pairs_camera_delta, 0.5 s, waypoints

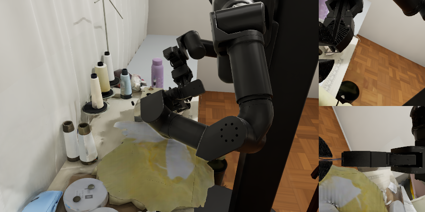R 117 -33 1155, 12 83 -54, -86 36 36, 5. L 105 -19 1110, 40 2 92, 33 93 -16, 22. Camera 799, 0 -86 -51

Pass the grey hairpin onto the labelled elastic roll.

R: position x=+1 y=+0 z=+1 rotation rx=-0.1 ry=+0.0 rz=-0.1 grip=-4 | L: position x=+4 y=+1 z=+10 rotation rx=+0.4 ry=-0.5 rz=-0.2 grip=-22
